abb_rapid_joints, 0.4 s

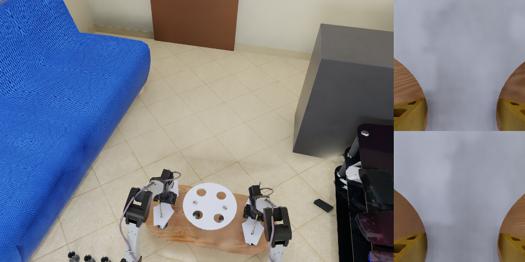R joints 11 111 68 -33 5 17, 385 -244 187, 25 -2 -97, -10 -99 0, 61. L joints -11 118 79 -36 -1 -6, 429 235 191, 26 -2 -96, -8 -100 -1, 61. Camera -531 -46 1697, 71 8 -70, 12 -99 0
T_ROB_R: MoveAbsJ [11.3,110.6,67.6,-33.2,4.5,16.8], vmax, fine, tool0;
T_ROB_R: g_MoveTo 60.6;
T_ROB_L: MoveAbsJ [-10.6,118.1,79.4,-36.4,-1.5,-5.6], vmax, fine, tool0;
T_ROB_L: g_MoveTo 61.0;

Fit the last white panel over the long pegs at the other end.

T_ROB_R: MoveAbsJ [11.3,111.2,67.7,-32.8,4.8,16.7], vmax, fine, tool0;
T_ROB_R: g_MoveTo 44.1;
T_ROB_L: MoveAbsJ [-10.7,118.6,79.0,-35.9,-1.1,-5.9], vmax, fine, tool0;
T_ROB_L: g_MoveTo 44.1;
